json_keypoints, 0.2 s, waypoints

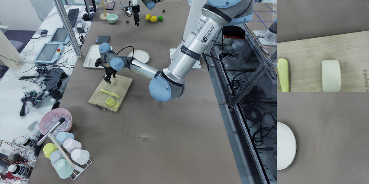R 449 -267 174, -9 34 -93, 23 -90 -36, 87. L 621 336 76, 0 0 -100, -45 -89 0, 62. Camera 380 1120 1014, 3 -58 -81, -100 -4 0
{"right": {"points": [459.5, -307.8, 286.0, 436.1, -218.0, 192.9, 461.3, -315.1, 154.8]}, "left": {"points": [621.6, 336.6, 196.5, 602.9, 299.7, 76.6, 639.5, 372.7, 76.3]}}

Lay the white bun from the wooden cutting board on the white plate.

{"right": {"points": [459.6, -307.8, 286.0, 436.3, -217.8, 193.0, 461.6, -315.3, 154.7]}, "left": {"points": [631.8, 327.6, 181.9, 613.5, 290.4, 62.1, 649.3, 364.0, 61.7]}}
